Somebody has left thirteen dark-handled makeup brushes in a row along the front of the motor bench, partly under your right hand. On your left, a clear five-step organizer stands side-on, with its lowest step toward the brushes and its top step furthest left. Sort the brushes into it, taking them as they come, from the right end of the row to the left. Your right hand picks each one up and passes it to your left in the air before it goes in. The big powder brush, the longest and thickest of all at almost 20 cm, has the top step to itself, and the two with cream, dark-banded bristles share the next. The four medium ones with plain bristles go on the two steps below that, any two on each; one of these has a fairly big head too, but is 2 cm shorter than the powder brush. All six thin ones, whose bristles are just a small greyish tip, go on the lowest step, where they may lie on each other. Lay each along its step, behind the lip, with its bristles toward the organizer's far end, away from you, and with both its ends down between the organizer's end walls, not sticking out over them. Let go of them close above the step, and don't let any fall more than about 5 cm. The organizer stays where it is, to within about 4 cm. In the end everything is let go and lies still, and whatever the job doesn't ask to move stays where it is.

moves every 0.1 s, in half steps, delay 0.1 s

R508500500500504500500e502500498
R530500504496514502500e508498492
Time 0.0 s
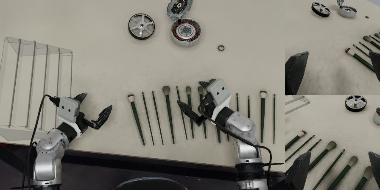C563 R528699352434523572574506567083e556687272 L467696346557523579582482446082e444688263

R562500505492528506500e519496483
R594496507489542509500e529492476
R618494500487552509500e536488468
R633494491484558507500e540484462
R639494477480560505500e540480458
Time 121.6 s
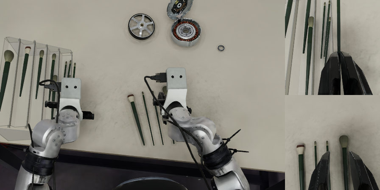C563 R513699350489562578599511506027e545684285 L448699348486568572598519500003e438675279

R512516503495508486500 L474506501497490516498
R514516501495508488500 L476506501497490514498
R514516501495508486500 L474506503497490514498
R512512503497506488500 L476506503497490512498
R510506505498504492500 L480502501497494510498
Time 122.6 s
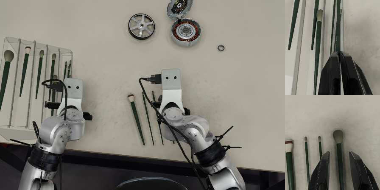C563 R515703350499567575600500502027e543684286 L444702348474568568595532505003e439675280

L490496501
L492496502
L494498500
hold
hold
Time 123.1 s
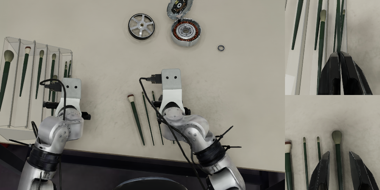C563 R515703350500567575600499501027e543684286 L443702348473568568594532506003e439675280

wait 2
R500510500500498500500 L498508500
R500518498500496500500 L496516500
R500538498500492500500 L492534500
R500552496498488500500 L490546499498500498498
R500550496500490500500 L490544499
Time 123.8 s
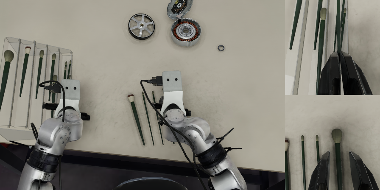C563 R515707350497566575600500504027e544684285 L442705349473567569595532507003e439675279

R498542496500494500500 L492536500
R498530498 L494526500
R500522500 L494518500
R500514498500498500473 L496512498498500502514
R500508498498500500473 L498508496498500502508
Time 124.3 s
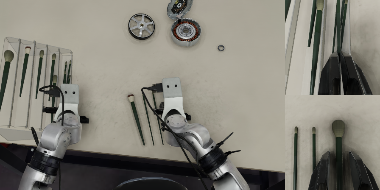C563 R515713350495566575600500507021e545686283 L440710349473567569595531507004e438676278

R500506498498500500486 L500508496
R500506498498500498492 L500506496
R500504498498500500492 L502506498
R500504498498500500492 L502506498
R500494498 L504492498
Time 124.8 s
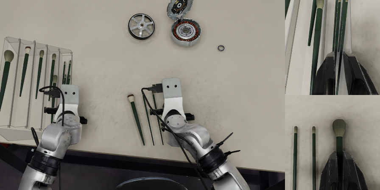C563 R515714350495566575600500507009e545686283 L440711349472567568595532507011e438676278

R500482498 L508476498
R498462498502498504492 L520456499500502492515
R494444502505496510492 L530438502505506486515
R486438505511494523492 L540442500509512474509
R482442507514492531492 L544450498512516467500
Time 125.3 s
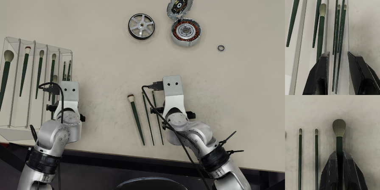C563 R515709349492566575600502509009e546685283 L442704348475568569596529506024e438675278

R482444507516490537492 L542456498514518461500
R479444509518490539492 L546460496514520459500
R480442507518490539492 L546460498514520457500
R480442507518490539492 L546458498516520455500
R482442507518490539492 L544458498516520457500
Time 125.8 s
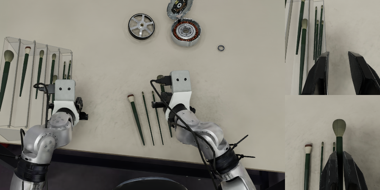C563 R511699351471553580595525517009e549685281 L451696347503564577600501495025e435675275

R482442507518490539492 L544456498516518457500
R484444507518490539492 L544454498516518457500
R484442507518490539492 L542454496514518457500
R486442507518490539492 L542456496516520457500
R484444507516490539492 L542454496516520457500
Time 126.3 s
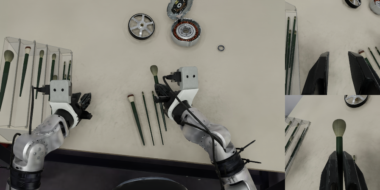C563 R506689352453533582583547529009e550686279 L460689347532550580594472480025e433677271

R484446505516490539492 L540456496516520457500
R486448505516490539492 L540454496514520455500
R488446505516492539492 L540458494514518455500
R488446507514492539492 L540458494514518457500
R488446505516490539492 L538456494514518457500
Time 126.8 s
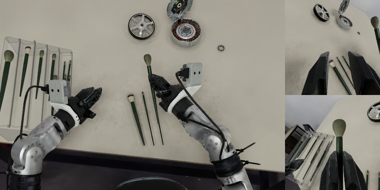C563 R502678353440509580565564541009e548687279 L469681346556527578577448463025e435679269

R488446505516490537492 L536456494514518457500
R488444505516490539492 L536458492514520457500
R488444505516490539492 L536458492514520457500
R488444505516490539492 L536458494514518457500
R490444505518490537492 L538458494514520457500
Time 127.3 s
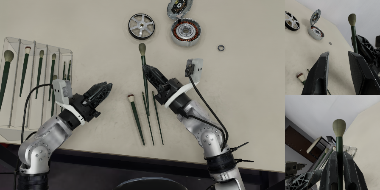C563 R498668355435484574542574553009e544688280 L477673345570500571552432448025e439682269

R488444503518490537492 L538456492514520457500
R490448503516490537492 L538456492514520459500
R492456504512492531492 L532464492512516467500
R496466504509496523492 L524470493509514474500
R498478500505498514492 L514480495505508484500
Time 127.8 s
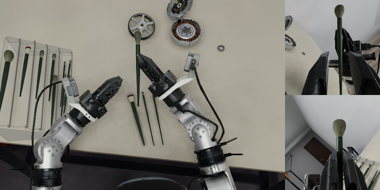C563 R495659356437461567519576563009e539687283 L485666344574473562526427437025e444685272

R500486498504498508492 L508486496503506490500
R500488498 L506490494502504494500
R500490498 L506492496502504496500
R498490498 L506490496
R498490498 L508492494
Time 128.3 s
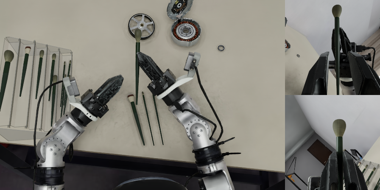C563 R494658356439458567516576563009e538687283 L485665344574469560522427436025e445685272

R500492498 L506494496
R500494498 L504494498
R498496498 L502496498
hold
hold
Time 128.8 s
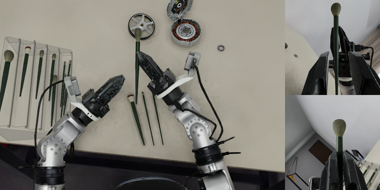C563 R494657356439456566515575564009e538687283 L486664344574468559520427435025e445685272

hold
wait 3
L510502501
L520504503
L538508506
L550514507
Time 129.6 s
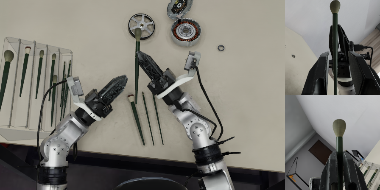C563 R494657356439456566515575564009e538687283 L489664344574467558518426435025e447686273

L546512506
L536510506
L518506505500498504474
L508506504500498504474
L502504502500500502488
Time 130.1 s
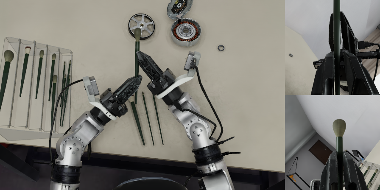C563 R494656356439456566515575564009e538687283 L496665345574468559519426435010e451687274

L504502498500502502494
L504502500500502502494
L504502500500500502494
R502502502500500500517 L504502498
R500502502500500500517 L502502498
R500502500500500500513
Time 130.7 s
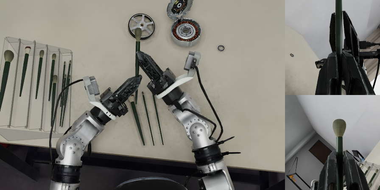C563 R494656356439456566515575564017e538687283 L496665345574468559520427435007e451687274

hold
hold
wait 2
R512500499 L488498499
R520500497 L476496499
R528508496496502492500 L458500500497496510494
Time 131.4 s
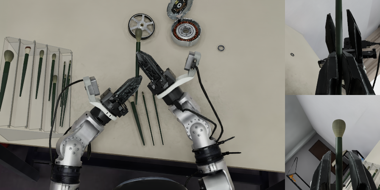C563 R495657356439456566515575564024e538687283 L496666345574469559521427435007e450687273

R532514494493504486500 L444502499495494516494
R522528493489506475500 L440510501491488528494
R512536493488508469500 L442516501486486531494
R506540494486510465500 L444518501486484535494
R502544494486510461500 L442518503486482537494
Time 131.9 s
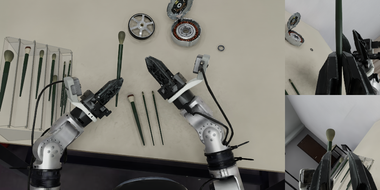C563 R500662355436470571530575559024e544687281 L484669345574488566540429442007e442684271

R502546494486510461500 L442518503486482537494
R504550494484510461500 L440518503486482537494
R506550494484510461500 L438520505486482537494
R506548494484510461500 L438518505486482537494
R506550494484510461500 L438514505488482537494
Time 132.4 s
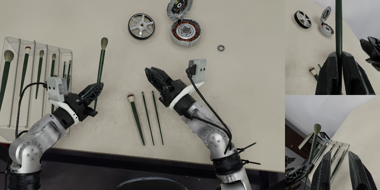C563 R501671353436497577555569548024e548687279 L471674346563517575568440457007e434678270

R508550494484510461500 L438514505488482537494
R508548494486510459500 L438514505488482537494
R508546494486512459500 L436514507488482537494
R510546495486512461500 L436516505486480539494
R512546497486512461500 L434520504486480539494
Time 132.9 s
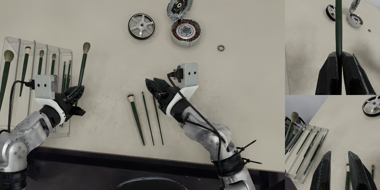C563 R502682351445524580576554536024e549686280 L458678346544542579587461472007e430672270

R510548497486510461500 L432522504486480539494
R512546497486512459500 L430522504486480539494
R512548495484512459500 L428520506486478541494
R512548495484512459500 L426520506486478541494
R514550497484512461500 L426520504488478541494
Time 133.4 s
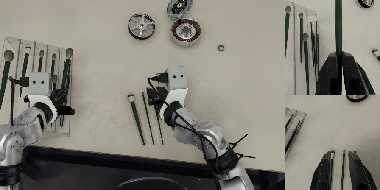C563 R503691350461546580591532526024e548685283 L446683347519560578598487486007e428667272

R512546497486510465500 L430518502488478537494
R512536497489508473500 L446510503492484528494
R512530499491508477500 L452506503493486524494
R512526501493508480500 L454504504495486522494
R510522501493508482500 L456502504495486520494
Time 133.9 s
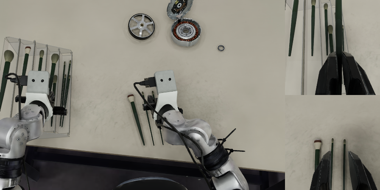C563 R504699348476560577597514519024e544684285 L436687347497568573600509495007e428665275

R512518501493506484500 L462500502497488516494
R510516501495506486500 L466500502497490514494
R508512500497504490500 L474498503499492510494
R508510500496504492500 L474496503499492510494
R508510502497504490500 L474496503499490510494
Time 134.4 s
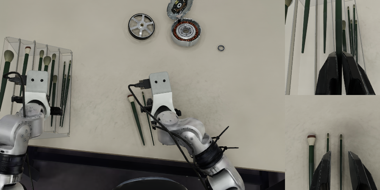C563 R505702348484564575598505517024e542684286 L431689347487569571598519500007e428664276

R508512502497506488500 L472496504497490512494
R508510502496504492500 L476494503500492508494e496486502
R508506502498504494500 L480494503500494504494e494486500
R506502502 L488494501
R506500502 L492492504
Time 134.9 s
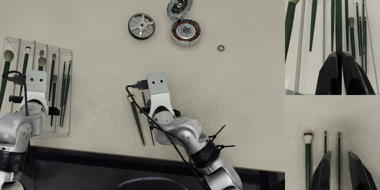C563 R506704347488567574599501515024e541684287 L428690347480570569597525502007e428662276

R506500502 L490490503
R506500502 L488488503
R504500502 L490490503
R504500502 L494492502
L496496502
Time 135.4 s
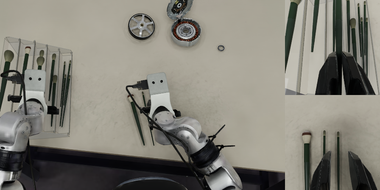C563 R506704348489567574599500515024e541684287 L427689347480570569597525503007e428662277

hold
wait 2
R500508500 L498508500
R500518500 L496516500
R498536500 L488532499
R496552498 L484546497
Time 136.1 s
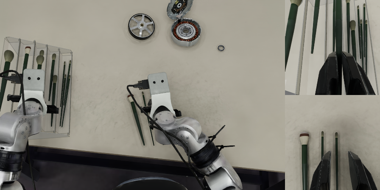C563 R506705348490566574599499514024e541684286 L427690348481569570597523503007e428662276

R498550498 L484544499
R500542498 L486534499
R498530498 L492526500
R500522498 L496522498
R500512498500500500476 L498516496498500502514
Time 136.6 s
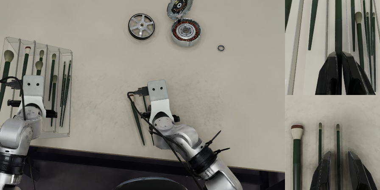C563 R506713348490567574599499514024e541686284 L425696348480569570597524504007e427664274

R498508496500498500476 L498512496498500502508
R498506496500498500489 L500510496
R498506496 L498510496
R500506496 L498510496
R500506496 L498510496
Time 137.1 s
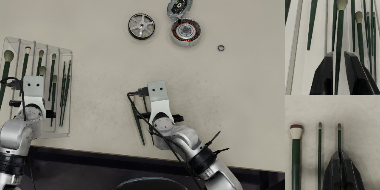C563 R506714348490566574599499514003e541686284 L425697348480569570597524504014e428664274

R500496496 L502496496
R500484496 L506482496
R498464498500498506498 L518460497500502496511
R496444502503498512498 L530442500505504490511
R492438506509496523498 L544448498509510476507
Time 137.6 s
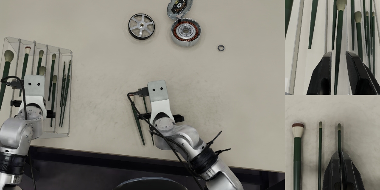C563 R506711347489566574599500515003e542686284 L426694347480569569597525504021e427664274

R488442507512492531498 L552460497512514469500
R487444509514490537498 L556468499514518461500
R485444509514490541498 L558470499514520459500
R485442509516492541498 L558468499516518459500
R485442509516492541498 L560466499516518459500
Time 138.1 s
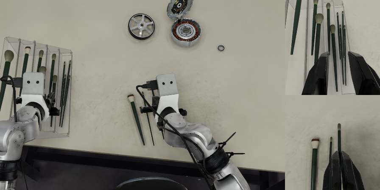C563 R505701349472556578596519521003e546685283 L436687346503566575600502495025e426664272

R487442509516492541498 L560466501516518459500
R489442509516490541498 L560468499516520457500
R491442510516490539498 L560468499516518457500
R491442510516490539498 L560466497516518457500
R489442509514492541498 L560464497516520457500
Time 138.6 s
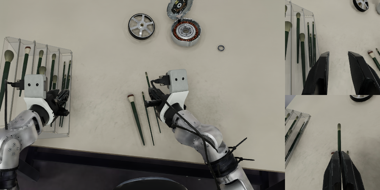C563 R502691351453537580585542531003e548686280 L448682346530553580595474482025e426667269

R492442508514492541498 L558464497516520459500
R493444510514492539498 L556466497516518459500
R495446510514492539498 L556466495514518459500
R495446510514492541498 L556466495514518457500
R496446508514492541498 L556464495516520457500
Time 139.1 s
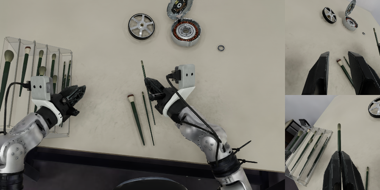C563 R499680352440514579568560542003e548687279 L460677346553532579580450466025e429672268

R498446508514492539498 L554468495516518457500
R498448508514492539498 L550468495514518459500
R496446508514492539498 L550470495514518461500
R496444508514492541498 L550472493514518461500
R496444508514490539498 L554474493514518461500
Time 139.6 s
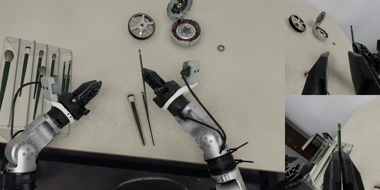C563 R497671354435489575547572552003e545688279 L472670345569504572556433450025e434678269

R498448508514492535498 L548476493512516465500
R500460506511494527498 L534484494509512474500
R500466504509496523498 L530484494509512478500
R500468504509496521498 L530484494507510480500
R498468504507496520498 L530484496507510482500
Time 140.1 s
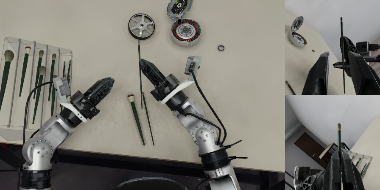C563 R496663355435470570529575559003e542688281 L480667345573483566536427441025e439682270

R500472502507496516498 L526484495507510484500
R500474502505496514498 L524486495507510486500
R500476502505496514498 L522486493505508486500
R498476502505496516498 L524486493507508486500
R498478502505496514498 L522486493507508486500
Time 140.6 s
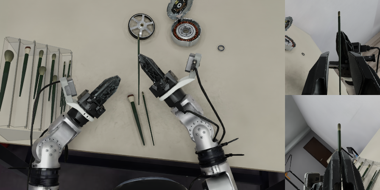C563 R495659356437461567520575563003e540687282 L484665345574473562525426437025e442684271

R500482500505498510498 L516490495504508492500
R500486500504498506498 L512490495502506496500
R500488498 L510492495
R500490500 L510494495
R498488498 L510492495
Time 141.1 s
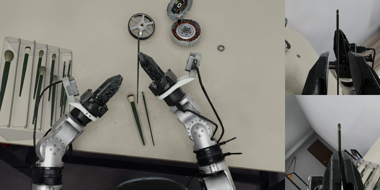C563 R495658356438457566517575564003e539687283 L485665345574469560522426436025e444684272

R498488498 L510492495
R500492500 L508494494
R500492500 L506494496
R500496500 L504494496
L502496498
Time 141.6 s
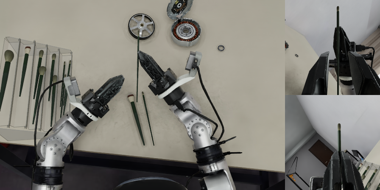C563 R495656356439456565515575565003e538687283 L486664344574469559520427435025e444684272

hold
hold
hold
L510502501
L520504503
L538508504
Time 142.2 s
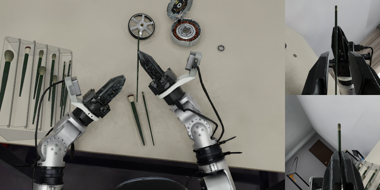C563 R495657356439456565515575565003e538687283 L487664344575468558519426435025e445685272

L550512507
L546512506
L534510506
L516510505500498504474
L506508504500498502474
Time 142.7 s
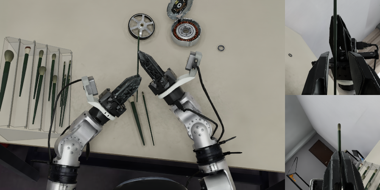C563 R495657356439456566515575565003e538687283 L496665345575467558519426435019e449686274

L502506502500498502488
hold
hold
hold
R500500500498500500523
